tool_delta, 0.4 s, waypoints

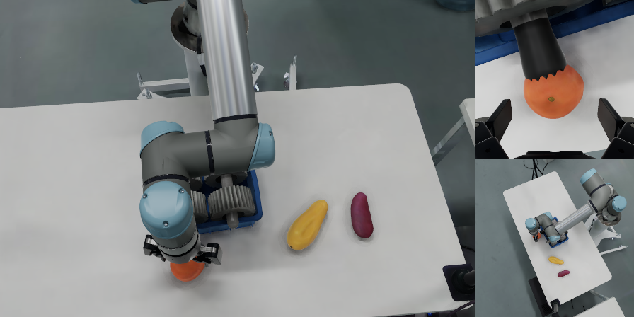R -97 898 218, 0 100 0, 99 0 -13, 88. Camera 966, 1 89 45, 100 -1 0

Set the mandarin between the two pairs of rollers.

R500500539500500500499
